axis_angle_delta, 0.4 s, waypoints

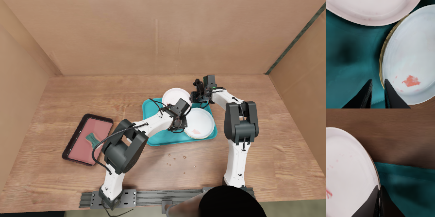R 529 -156 35, 39 42 -82, 22 -91 -36, 3. L 342 -74 55, 22 -33 -92, 4 -94 34, 17. Camera -1 37 847, 50 -2 -87, -3 -100 1

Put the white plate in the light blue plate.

right position: 0.2 -0.2 0.6; rotation: -0.75 0.65 -0.14 0.8; gripper: 0.0
left position: 0.2 6.0 5.0; rotation: 0.18 -0.32 0.93 6.9; gripper: 1.7
